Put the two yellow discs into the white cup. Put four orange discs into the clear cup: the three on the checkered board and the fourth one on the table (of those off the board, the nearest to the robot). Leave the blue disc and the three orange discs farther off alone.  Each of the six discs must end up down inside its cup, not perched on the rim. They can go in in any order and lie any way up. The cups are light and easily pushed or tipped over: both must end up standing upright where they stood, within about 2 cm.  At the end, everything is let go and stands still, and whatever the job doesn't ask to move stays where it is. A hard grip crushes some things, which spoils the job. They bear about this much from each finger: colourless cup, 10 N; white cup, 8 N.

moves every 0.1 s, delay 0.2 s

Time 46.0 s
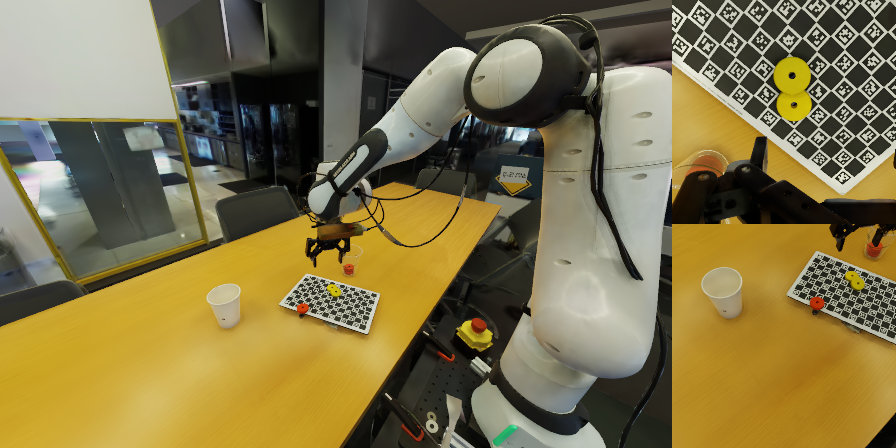C525 R493620416499600496406497467088e564488348

R473520461498504501500
R473524462498504501500
R473526463498504501500
R480520473498504501500
R482521477498504501500
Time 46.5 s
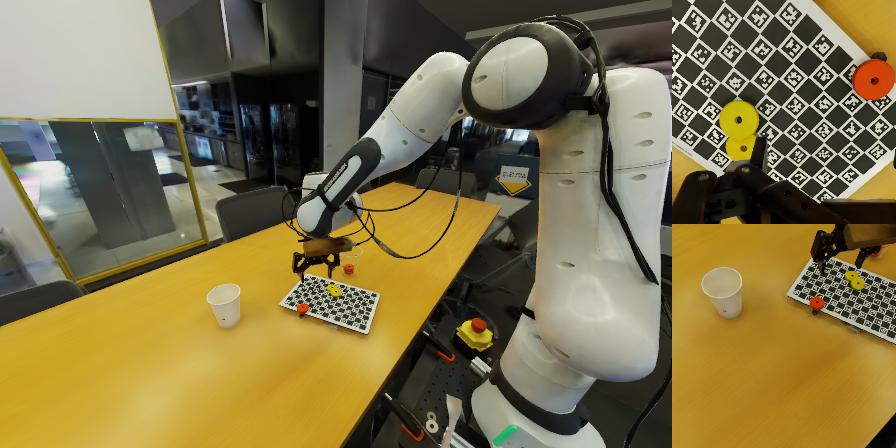C525 R484627401498600495406497467088e560490347

R484520480498504501500
R485521480498504501500
R487516484498504501500
R489517486498504500500
R491516490498504500500
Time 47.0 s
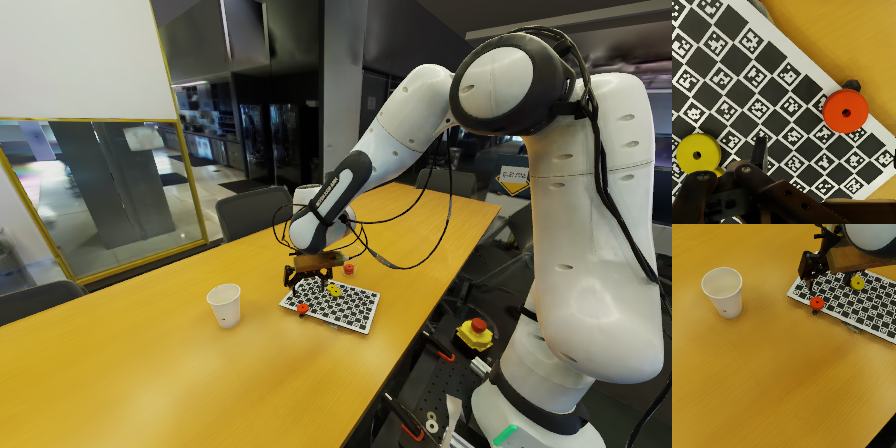C525 R479633395498600494406496467088e556492347

R491515491499504501500
R491515492499504501500
R491514492499504501500
R492513492498503500500
R492513492498503500500
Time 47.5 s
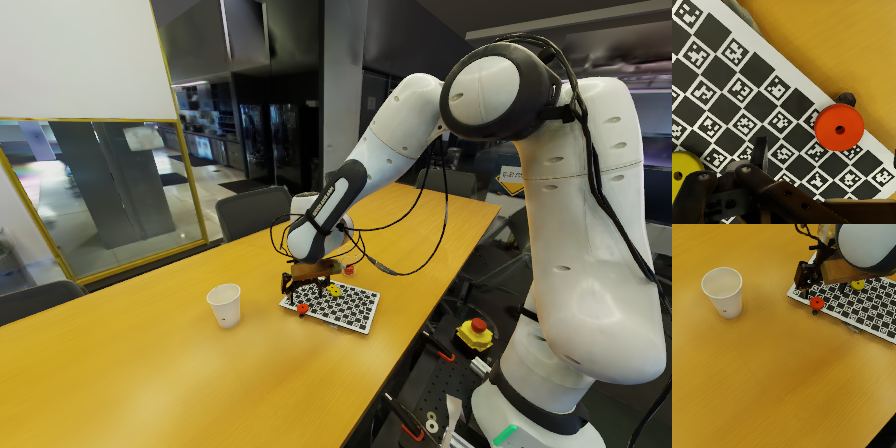C525 R478637393498600494406496467088e553494348

R492512493499504500500
R491510494499504501500
R492507495499504500500
R493505496499503500500
R493503497499503500500
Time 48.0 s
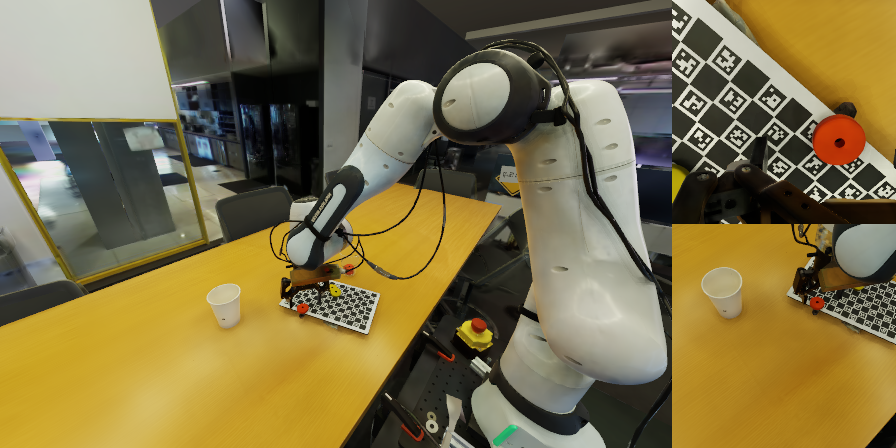C525 R477640392498600494406496467088e552495349

R493503497499503500500
R493503497499503500500
R494503497499503500500
R496503498
R498502500
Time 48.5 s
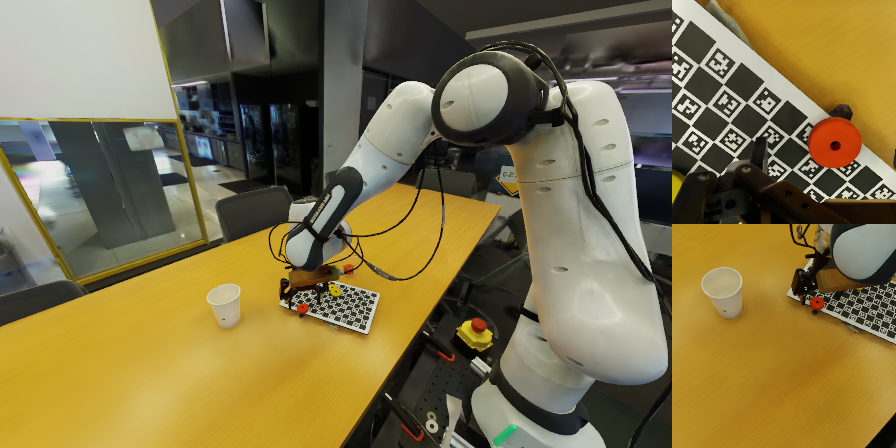C525 R476641391497600493405495468088e551496349

hold
R501500502
R502499501
R502499500
R501499499
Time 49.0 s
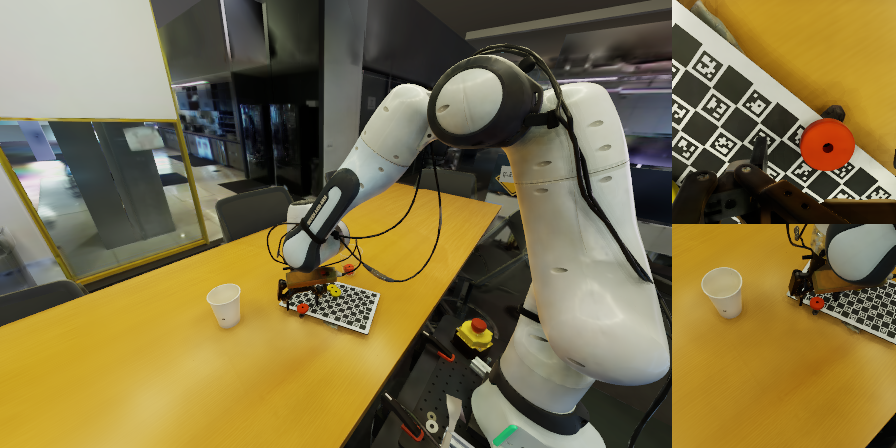C525 R475642391497600493405495470088e550496349

R501499499
R501499499
R501499499
R502499500
R502499500
R502499500
R501499499
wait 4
R501499499500500500460
R501499500500500500460
R501499500500500500460
R501499500500500500460
